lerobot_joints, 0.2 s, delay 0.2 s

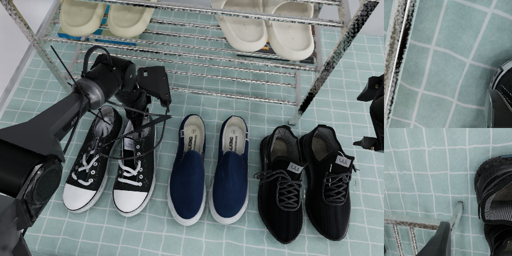R joints 3 99 -91 -1 68 98, 405 -280 196, 29 3 -96, -96 5 -29, 90. L joints -13 117 -90 0 57 61, 437 213 51, 16 -2 -99, -95 -29 -15, 15. Camera 83 28 690, 46 6 -89, 14 -99 0
{"right_j1.pos": 3.0, "right_j2.pos": 99.4, "right_j3.pos": -91.1, "right_j4.pos": -1.4, "right_j5.pos": 68.3, "right_j6.pos": 97.7, "right_grip.pos": 90, "left_j1.pos": -13.4, "left_j2.pos": 117.4, "left_j3.pos": -90.3, "left_j4.pos": 0.3, "left_j5.pos": 57.0, "left_j6.pos": 61.3, "left_grip.pos": 15}

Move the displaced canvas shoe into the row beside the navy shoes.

{"right_j1.pos": 3.0, "right_j2.pos": 99.4, "right_j3.pos": -91.1, "right_j4.pos": -1.4, "right_j5.pos": 68.3, "right_j6.pos": 97.7, "right_grip.pos": 90, "left_j1.pos": -13.1, "left_j2.pos": 117.3, "left_j3.pos": -88.9, "left_j4.pos": 0.2, "left_j5.pos": 55.4, "left_j6.pos": 61.7, "left_grip.pos": 45}
